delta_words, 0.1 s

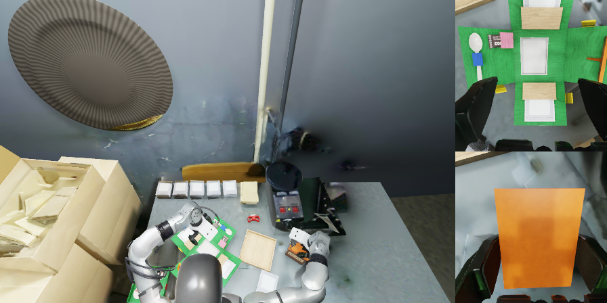R 337 979 297, -15 98 13, 56 -2 83, 64. L -89 882 316, 21 96 -18, -64 0 -77, 79. Camera 1071, 1 75 66, 100 -1 0

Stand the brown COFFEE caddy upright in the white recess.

R left 2 up 8 near 3 cw 6 close 41 L right 0 tipaway 0 open 1
